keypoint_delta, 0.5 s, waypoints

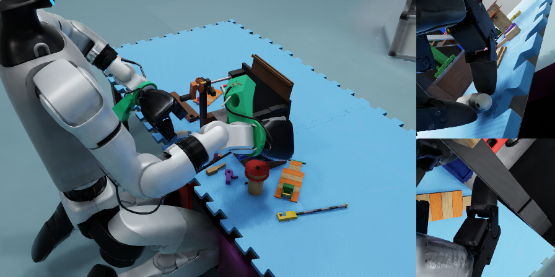R 110 548 716, -21 70 69, 93 -7 35, 23, tips 6 71 125, 3 103 118, -42 46 51. L -91 642 832, 44 89 15, -32 -1 95, 16, tips -4 -78 126, -5 -102 122, -46 -48 60. Camera 655, 0 62 79, 100 0 0

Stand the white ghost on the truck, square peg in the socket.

R503478486511514493526499503t500499500i500500500m500500500 L498480498506500480495499511t500500500i500500500
